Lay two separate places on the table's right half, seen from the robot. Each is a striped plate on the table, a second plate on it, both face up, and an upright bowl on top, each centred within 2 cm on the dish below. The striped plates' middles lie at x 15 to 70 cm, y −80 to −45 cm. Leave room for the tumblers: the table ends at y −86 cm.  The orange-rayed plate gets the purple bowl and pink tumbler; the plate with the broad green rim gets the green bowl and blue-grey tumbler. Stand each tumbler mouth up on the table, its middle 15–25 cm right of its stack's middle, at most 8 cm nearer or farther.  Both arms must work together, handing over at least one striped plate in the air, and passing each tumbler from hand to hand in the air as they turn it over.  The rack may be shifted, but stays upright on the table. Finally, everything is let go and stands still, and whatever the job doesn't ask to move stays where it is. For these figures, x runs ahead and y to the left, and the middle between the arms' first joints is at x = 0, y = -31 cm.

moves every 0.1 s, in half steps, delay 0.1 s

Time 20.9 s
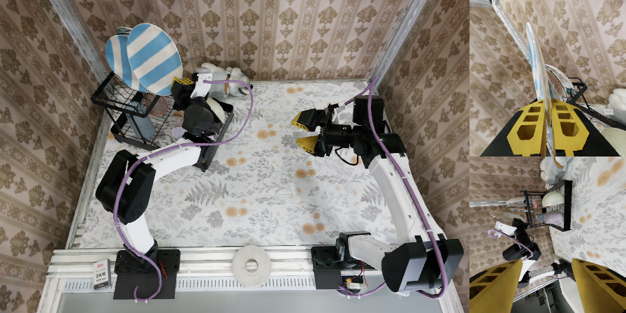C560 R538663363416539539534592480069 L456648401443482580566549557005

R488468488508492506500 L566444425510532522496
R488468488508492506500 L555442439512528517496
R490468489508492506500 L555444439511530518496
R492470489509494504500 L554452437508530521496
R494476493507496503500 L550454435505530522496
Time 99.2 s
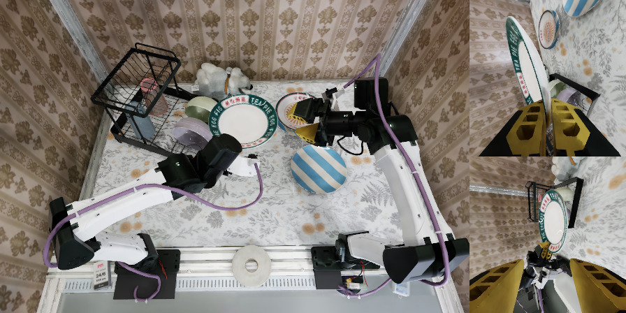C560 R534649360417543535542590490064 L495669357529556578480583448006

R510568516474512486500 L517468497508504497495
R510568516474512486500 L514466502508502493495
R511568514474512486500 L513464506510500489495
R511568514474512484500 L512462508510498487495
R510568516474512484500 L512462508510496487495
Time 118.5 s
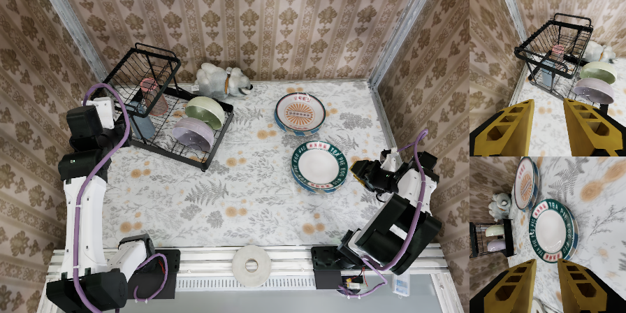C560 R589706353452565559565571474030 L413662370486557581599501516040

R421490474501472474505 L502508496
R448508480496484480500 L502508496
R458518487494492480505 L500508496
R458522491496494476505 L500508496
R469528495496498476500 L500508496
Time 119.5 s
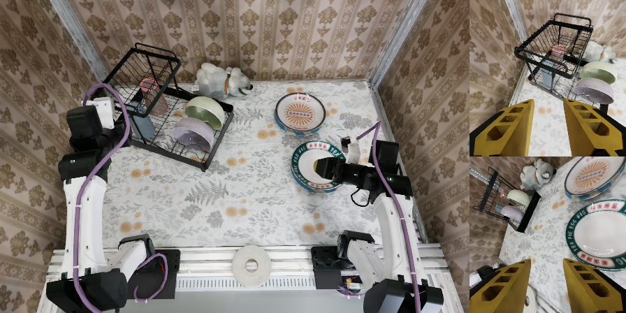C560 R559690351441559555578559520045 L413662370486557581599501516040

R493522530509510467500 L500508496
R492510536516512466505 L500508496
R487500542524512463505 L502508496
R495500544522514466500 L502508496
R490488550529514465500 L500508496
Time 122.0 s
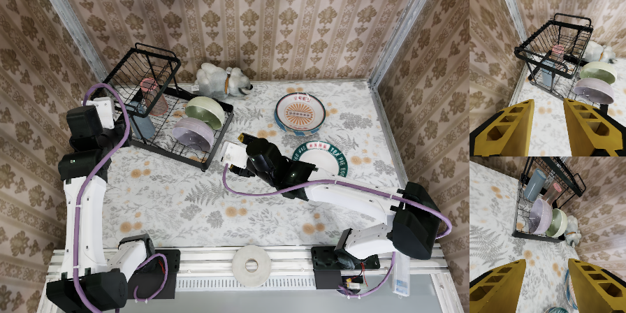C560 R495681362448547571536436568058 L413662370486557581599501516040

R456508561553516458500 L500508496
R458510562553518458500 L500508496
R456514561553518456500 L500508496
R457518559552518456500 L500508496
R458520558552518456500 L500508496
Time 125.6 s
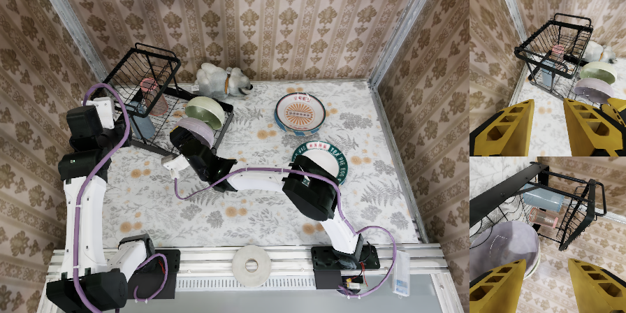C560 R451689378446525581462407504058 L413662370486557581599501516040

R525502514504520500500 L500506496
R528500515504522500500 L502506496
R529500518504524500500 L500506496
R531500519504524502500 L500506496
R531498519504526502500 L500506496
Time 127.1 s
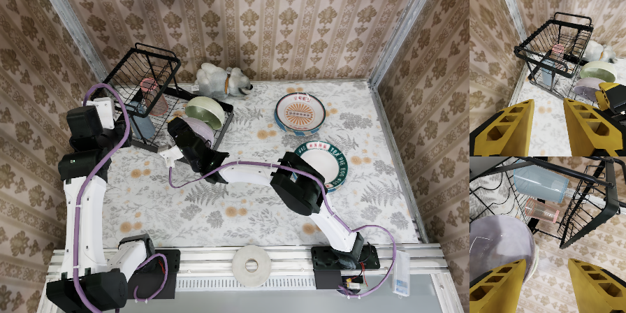C560 R449690390456521587463407504058 L413662370486557581599501516040

R538546571506538496500 L499504497
R546542561504538497500 L499504497
R553540551504538497500 L501504498
R556536546504536497460 L499504497
R557536544505536498460 L501504498
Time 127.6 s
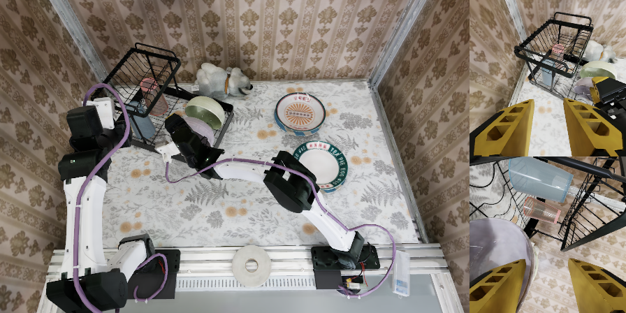C560 R447694395458523588461408506040 L413662370486557581599501516040

R555520543508536502461 L501504498
R551500542512536508480 L501504498
R549488541515536509492 L499504497
R551488542515534505493 L499504497
R552490540514534502493 L499504497
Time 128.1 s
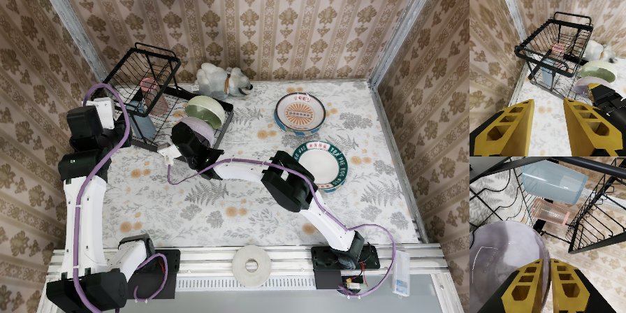C560 R447698395459526587461408509008 L413662369486557581599501516040

R552490540515534500493 L501504498
R552490540515534500493 L501504498
R552490540515534500493 L501504498
R548486534522534499494 L499504497
R546482528528536497494 L499504497
R543478522537536495494 L499504497
R542474515544536492494
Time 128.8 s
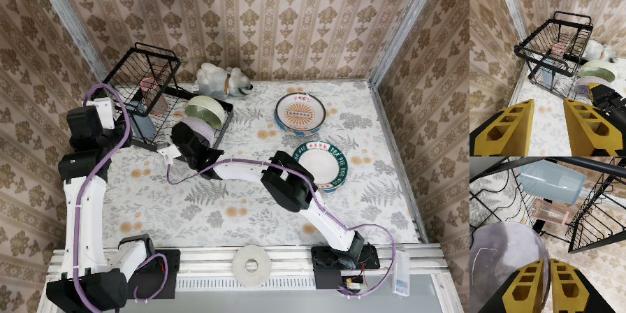C560 R447697395459524588463408508007 L413662369486558581599501516040

R540464508546536491494
R545458508549538490495
R548448516545538492495
R552438522542538495495
R556438531536538499495
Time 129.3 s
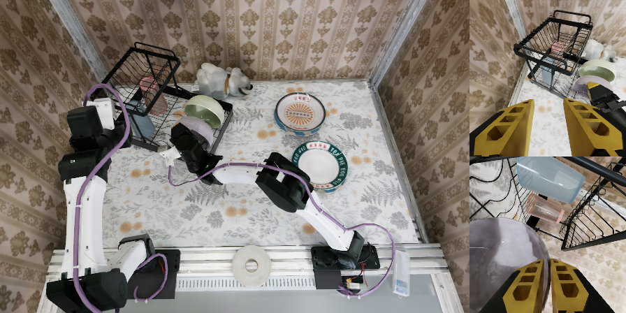C560 R446697396459514590459409496007 L413663369486558580599501516040

R561440539532538502494
R559440534530536503494
R562438538527536504494
R564440543527536504494
R565440546527536504494
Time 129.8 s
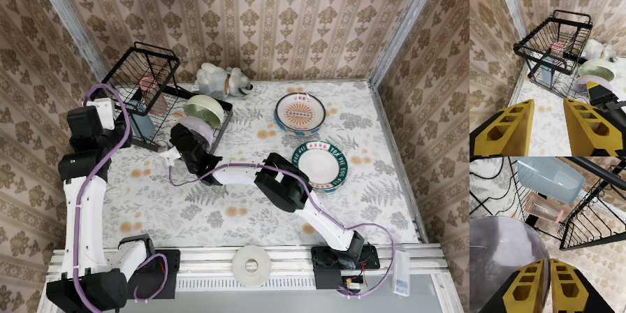C560 R446697396459512591458410493007 L413663369486558580599501516040

R565446546526536501494
R564452543526536501494
R563458540524536500494
R563460540524536500494
R563458540524536500494
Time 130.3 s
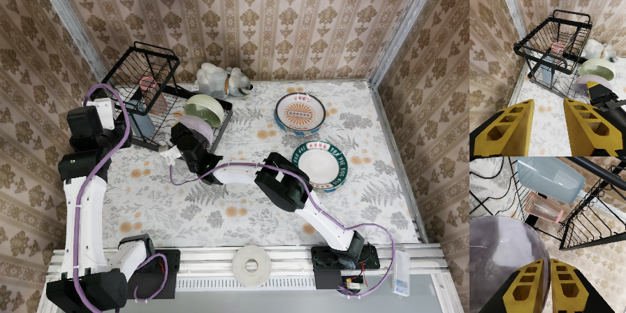C560 R446697397459512590457410493007 L413663369486558580599501516040

R563458540524536500494
R563460540524536500494
R563460540524536500494
R563458540524536500494
R563458540524536500494
R563458540524536500494
R563458540524536500494
R563460540524536500494
R562458538522536499494
R561458535522536501494
R559460534522536501494
R560460532522536501494
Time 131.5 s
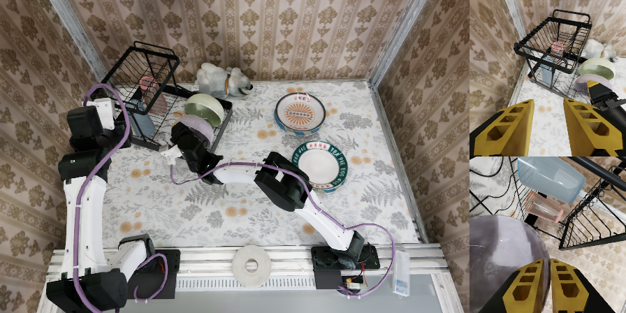C560 R446697397459511590457410491007 L413663369486558580599501516040

R560460532519536502494
R560458532519536502494
R560460532519536502494
R558458531519536502494
R558458531519536502494
R558460531519536502494
R558460531519536502494
R558460531519536502494
R500500500500500500494
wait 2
R504498500
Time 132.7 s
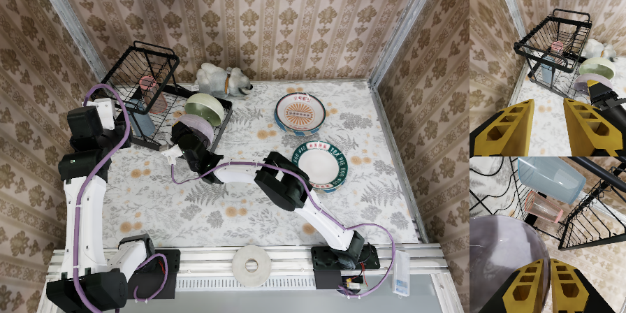C560 R446697398458511590456411490007 L413663369486558580599501516040

R504498500500506500494
R505498498500506500494
R509492491509502509494
R512484484517498517494
R515476476526494525494
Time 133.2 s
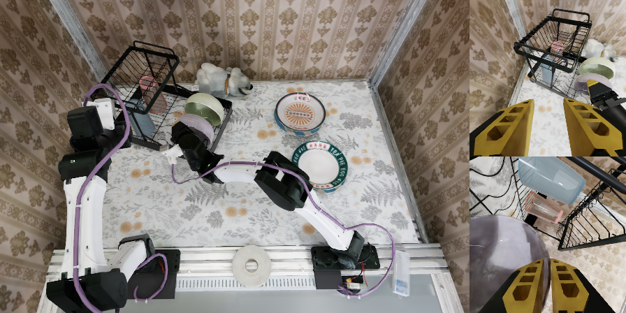C560 R446697398456510590455411488007 L413663369486558580599501516040

R520466472528494535494
R521458470530494540494
R521452468533492544494
R520444467536492546494
R521438464538490546494
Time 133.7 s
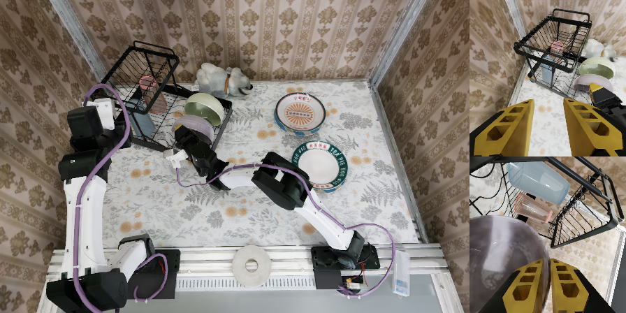C560 R448697395449493586467410473007 L413663369486558580599501516040

R520438463536490541494
R516436461531492537494
R514434469528494531494
R514438475522496524494
R515454487517500517494
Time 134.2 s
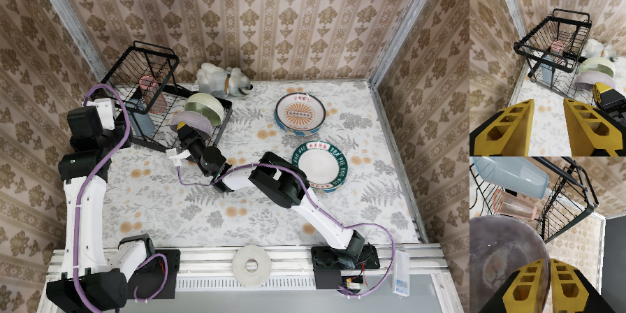C560 R450690393446474580484410460007 L413663369486558580599501516040

R517464497512502512494
R518464500512504512494
R515464500512504512494
R512462499510502511494
R508462497510502511494
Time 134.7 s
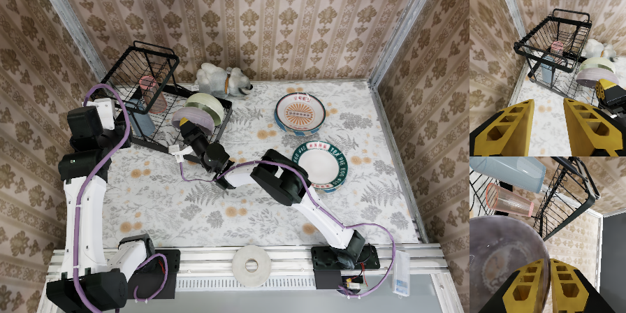C560 R452690397447474580484410460007 L413663369486558580599501516040

R505472494508502511494
R502480492507502510494
R499482488505502509494
R498486486506502507494
R496492485504502506494
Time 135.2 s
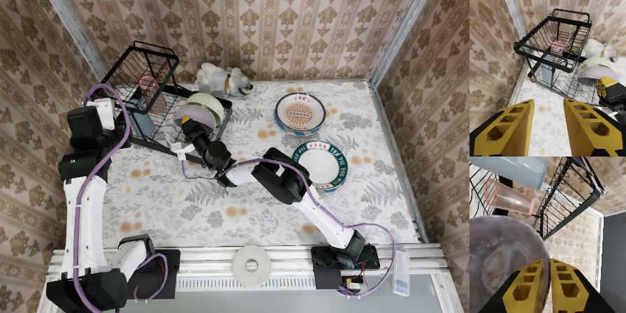C560 R453690398447474580483410459007 L413663369486558580599501516040

R496498485
R496504485503502504494
R496508485501502503494
R496508485
R496508485
R496506485
R496504485
R496504485
R496504485
R496504485502502505494
R497504483502502505494
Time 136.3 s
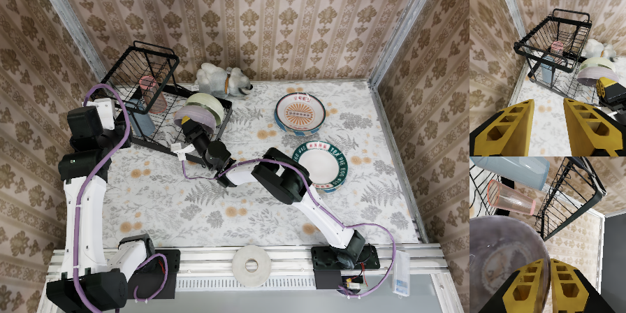C560 R453691398447475581482410460007 L413663369486558580599501516040

R498500486502502505494
R500496487504502506494
R501496487504502506494
R500496487504502506494
R500496487504502506494
R497476479504502506494
R495456473502502505494
R505424465497502507494
R516390461490504511494
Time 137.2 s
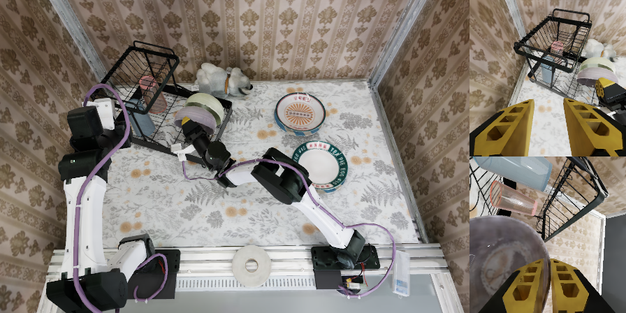C560 R453692398446476581481410461007 L413663369486558580599501516040

R534352450485504517494
R530348454493504525494
R544338452488506534494
R568360452482508538494
R591386447474510537494
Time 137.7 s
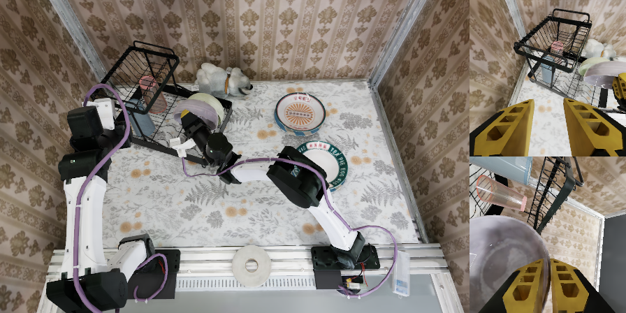C560 R457676394446481582479409464007 L413663369486558580599501516040

R600398452473510538494
R597402457478512543494
R594410460480512544494
R599432473477514544494
R607450484474516547494
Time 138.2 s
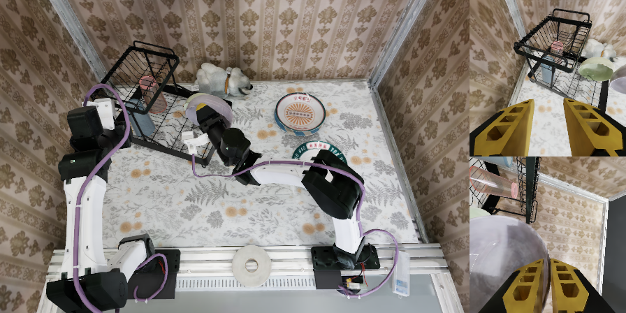C560 R472662387452485586486404475007 L413663369486558580599501516040

R602460490473516549494
R604478509472520551494
R604490522470522555494
R592496521474520552494
R591502523473520554494
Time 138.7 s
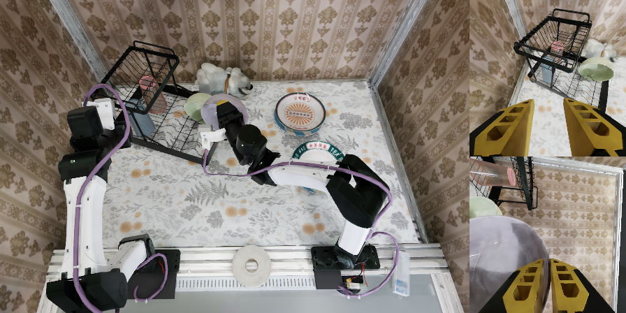C560 R487661389461491592498401489007 L413663369486558580599501516040

R590502520473520558494
R584494515478520556494
R587494516477522558494
R590494520477524560494
R583492516480522557495
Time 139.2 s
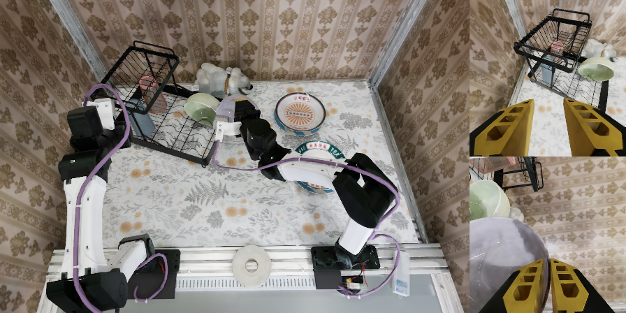C560 R500668396471500596512401504006 L413663369486558580599501516040

R586496518480522557495
R586502518479522559495
R578500512481520555495
R577500514480522557495
R575502515482520558495
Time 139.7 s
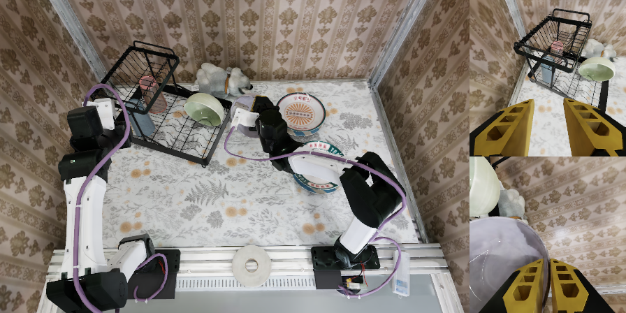C560 R515673404483511598530406515006 L413663369486558580599501516040

R566498511485518557495
R568500514485520557495
R572500516484522559495
R563494512485520555495
R566494515487522556495
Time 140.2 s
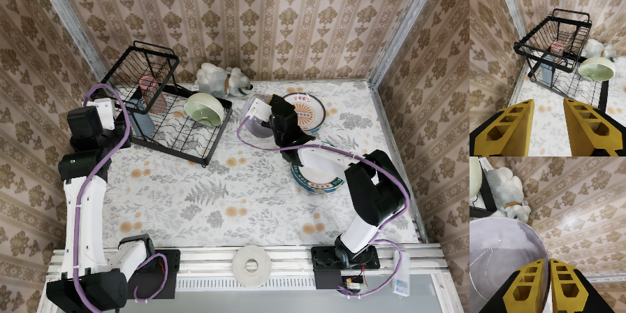C560 R528681410491523597547415525006 L413663369486558580599501516040

R563490521486522558495
R554482521492522556495
R556482526491524558495
R556486531491524558495
R546490528490522555495
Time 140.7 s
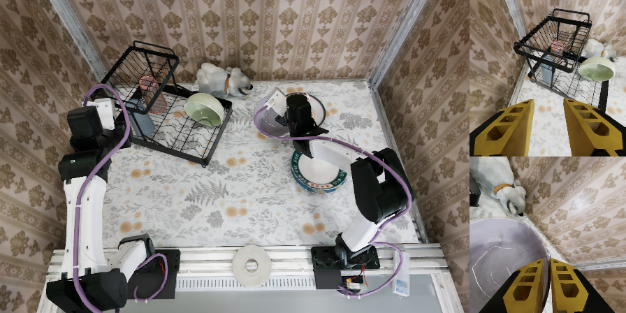C560 R542687414496535593563428530006 L413663369486558580599501516040

R551502533488524554495
R552518535484526554495
R544524534483524550495
R548530534482524549495
R550530534481526551495
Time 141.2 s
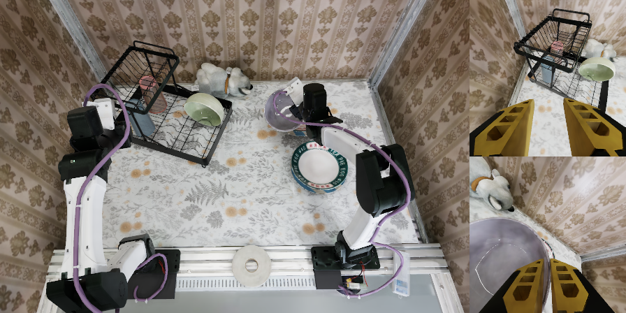C560 R555690421499545589578445529006 L413663369486558580599501516040

R544524534484524548495
R548524535483526550495
R546526535482526549495
R541526535483524547495
R535524529483524545495
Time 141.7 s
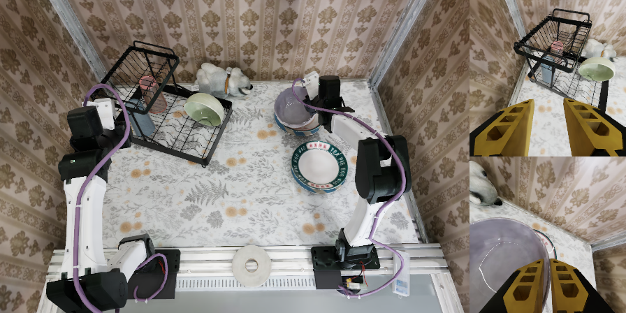C560 R568697427499555583589463526006 L413663369486558580599501516040

R527522522485522542495
R518520517487520538495
R510516516488520534495
R507514514490518531495
R500508509494518528495
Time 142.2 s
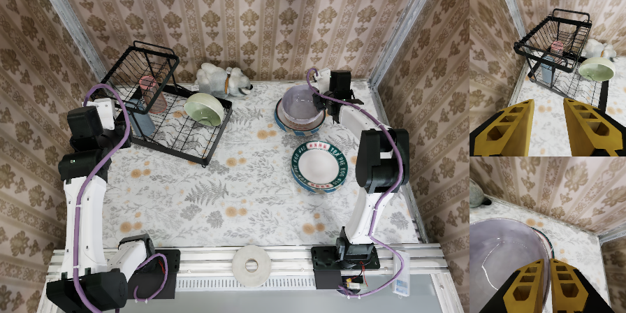C560 R575701431497562578594476523006 L413663369486558580599501516040

R500506509494518526495
R502506510494518526495
R505506513494518526495
R508508512494518526495
R507508510493518523495
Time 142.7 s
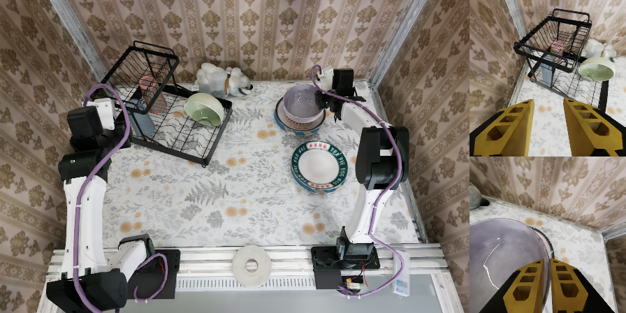C560 R577703433495564577596481522006 L413663369486558580599501516040

R500506509496518522495
R495504506496516522495
R491502505497516521495
R491500505497516521495
R493500506498516519495
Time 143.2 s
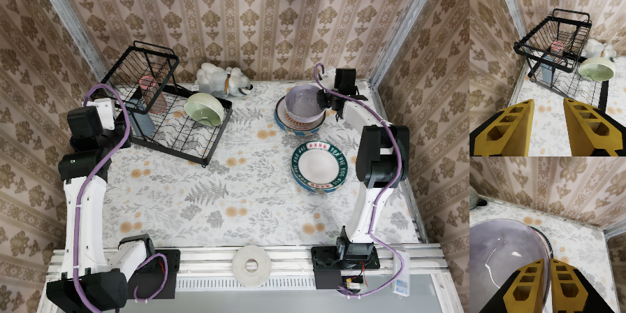C560 R579704433495565575596483521006 L413663369486558580599501516040

R493500506498516519495
R493500506498516519495
R493500506498516519495
R493500506500516520495
R493500506500516520495
R493500506500516520495
R493500506499516517495
R493500506499514517495
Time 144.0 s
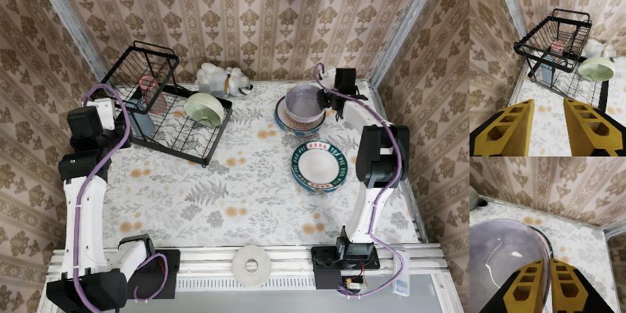C560 R579703433495566575597484521006 L413663369486558580599501516040

R493500506499514517495
R493500506500514515495
R493500506500514515495
R493498506500514515495
R498510514497518521495
R501520521494522526495
R506532529492526532495
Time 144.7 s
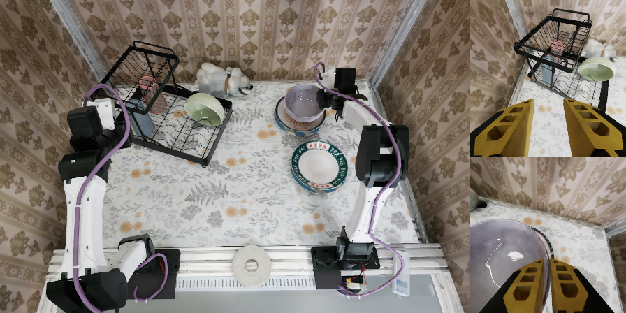C560 R579704435495566575597486519006 L413663369486558580599501516040

R512540530490530535495
R512546526488530534495
R510548520489528533495
R502546510492524527495
R496544503493518523495
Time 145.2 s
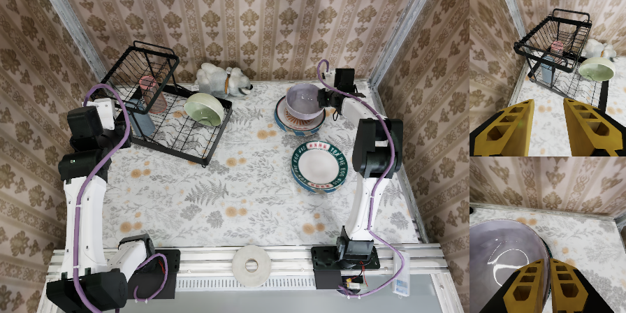C560 R582714439495570572599497510006 L413663369486558580599501516040

R493538501496516518495
R493538501499514517495
R494534499498514514495
R495532497498514514495
R494532493496514514525
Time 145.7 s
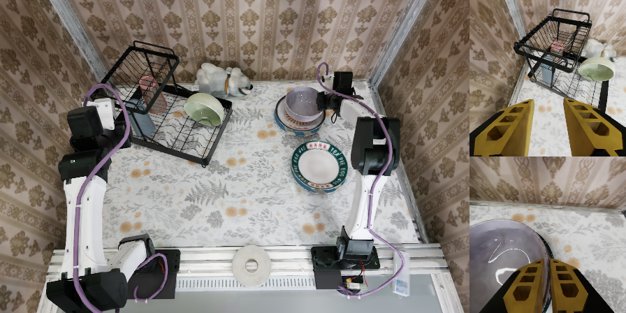C560 R582717440495570571600498509006 L413663369486558580599501516040

R495534491494514513525
R498540486490514511518
R498552475484514510500
R499534469484514510500
R498514462486514511500
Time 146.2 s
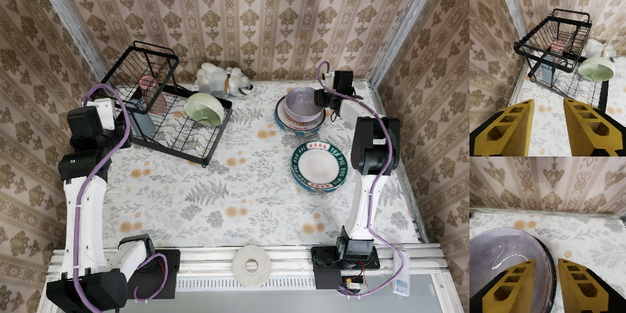C560 R582715442494567574600500509030 L413663369486558580599501516040

R498484457488514512500
R498452453490512513500
R490412451492510507500
R483390450492508503500
R460412448493502490505
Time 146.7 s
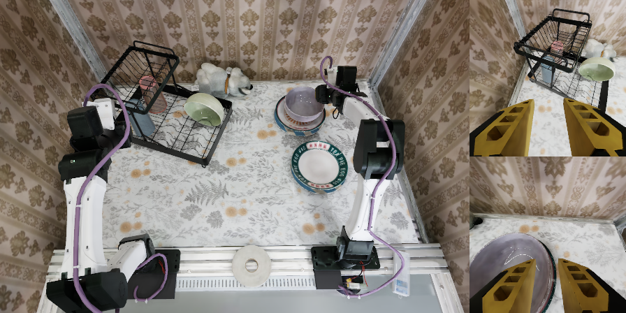C560 R581702440493564577600500509030 L413663369486558580599501516040

R439442445496496480505
R439488445491496481500
R432516442490496473505
R439528441491496467505
R460528448493502472500
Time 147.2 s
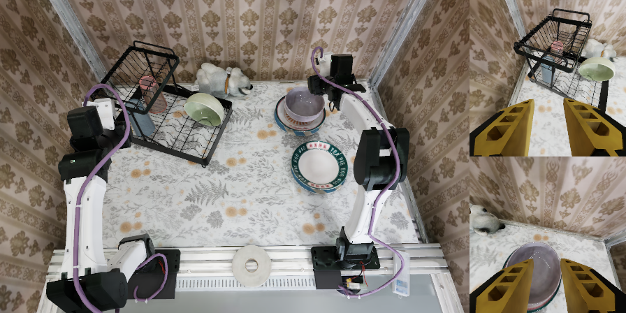C560 R569689436491559580598489519037 L413663369486558580599501516040

R453506454501500470500
R450492455509498467500
R463496461506502472500
R453494458507498470508
R451494458509498467508
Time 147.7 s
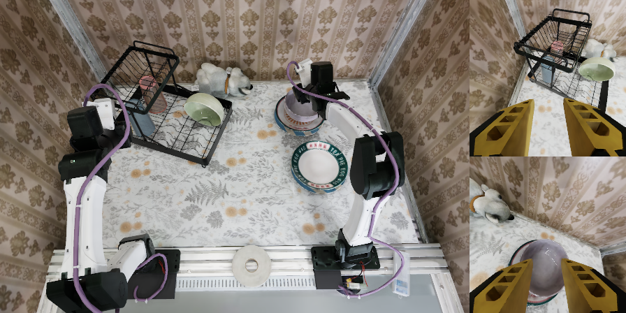C560 R556688431493556582591470529040 L413663369486558580599501516040

R467502458506502472500
R454498457507498470500
R452494456511498467500
R468500461508502473500
R459498456509500471508
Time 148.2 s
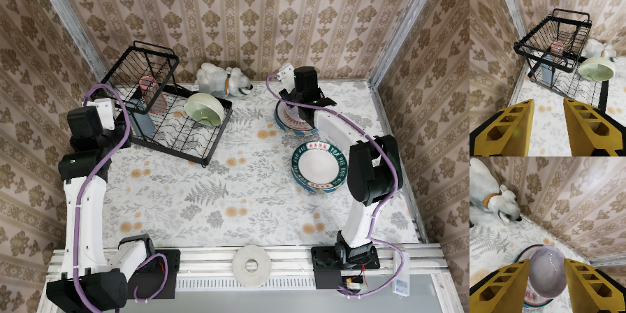C560 R544685427493550586580450535046 L413663369486558580599501516040

R456494457511498467508
R471498462508502473500
R458498458509498471500
R456498457511498467500
R472504461508502473500
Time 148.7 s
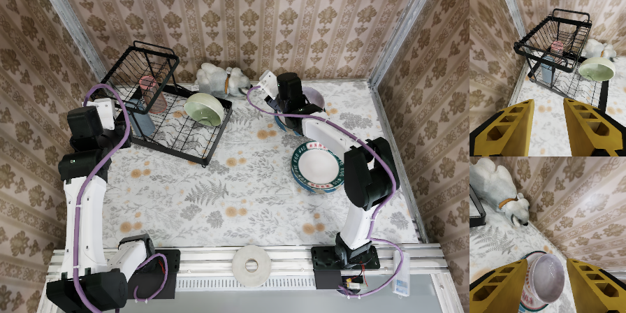C560 R531681423491542590563432538054 L413663369486558580599501516040

R459506459509500471505
R457508460511498467505
R442512458513494462500
R430522456515492458500
R429536463514492456500
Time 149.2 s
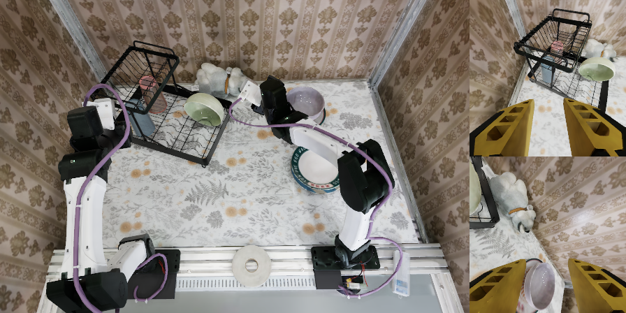C560 R516677417486532594542417535058 L413663369486558580599501516040

R432552471513492453500
R460566481503500464500
R457576482502500463500
R451574482504498462500
R459566483503500470500
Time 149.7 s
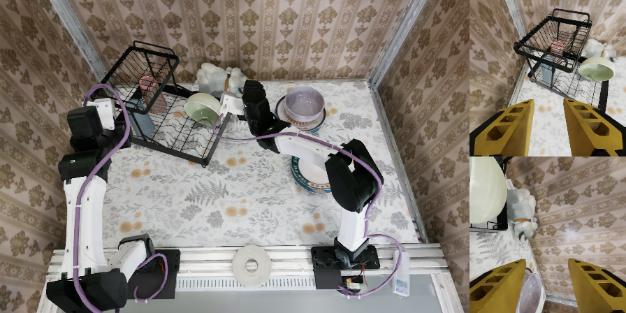C560 R504677414482525595520406529058 L413663369486558580599501516040

R448566480504498469500
R442560482507496466500
R454552485506500474500
R443552485506496472500
R439552485510496469500
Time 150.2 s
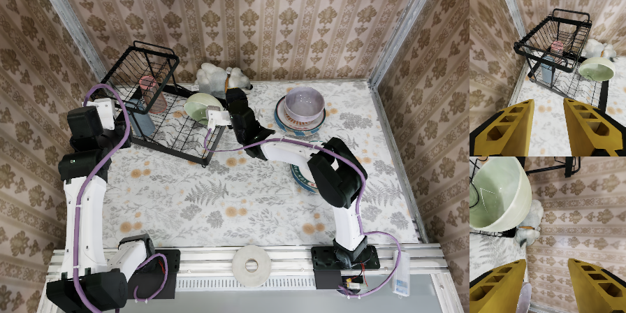C560 R492683412477522595498402522058 L413663369486558580599501516040

R450546488507498477500
R443554485506496474500
R446556484504496473500
R447552486505498476500
R453558483502498477500
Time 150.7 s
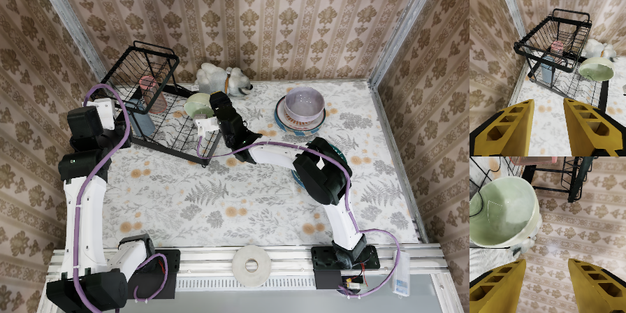C560 R480685411471517594480403511058 L413663369486558580599501516040

R459558483501500478500
R467556487498502481500
R473554487496502485500
R479554488495504487500
R486554487493506490500
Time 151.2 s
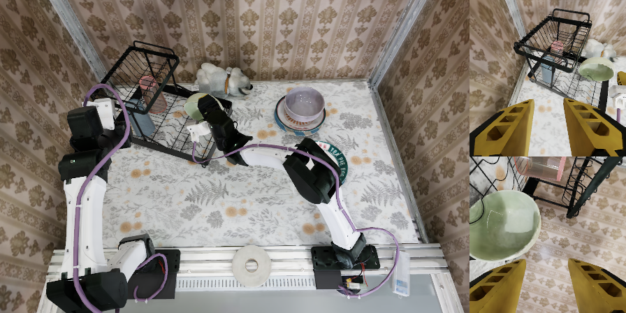C560 R472686410467514593468405504058 L413663369486558580599501516040

R486556487493504492500
R484558486493504492500
R481558484493504492500
R476558485493504492500
R481556484492504494500
